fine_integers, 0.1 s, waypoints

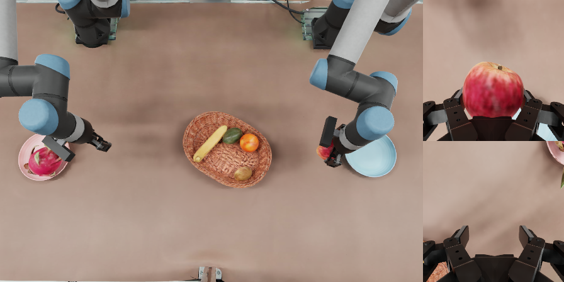R 565 -347 214, -12 8 -99, -59 -81 0, 70. L 570 430 143, 0 0 -100, -95 32 0, 67. Camera 824 33 1084, -29 -1 -96, -3 100 -1
56462,-34706,21400,-29381,9585,2201,7013,57045,42995,14317,-18346,25493,9,6679

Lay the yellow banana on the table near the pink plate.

55276,-23788,21584,-29468,10006,1387,7020,55611,53793,12907,-18337,25573,31,2733
